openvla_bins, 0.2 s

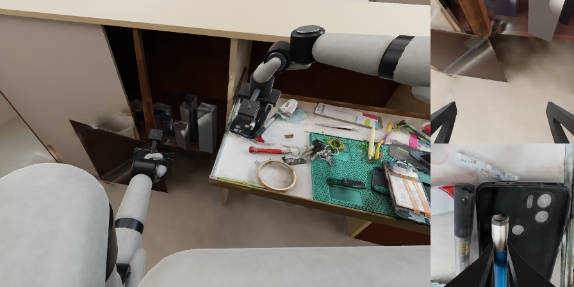R 116 -72 622, -1 70 71, -90 -31 30, 13. L -226 53 809, -14 -8 99, 98 15 15, 89. Base. Camera 419, 1 -70 -71

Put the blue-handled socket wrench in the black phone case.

128 128 129 128 128 128 78 128 128 128 128 128 128 252 128 128 128
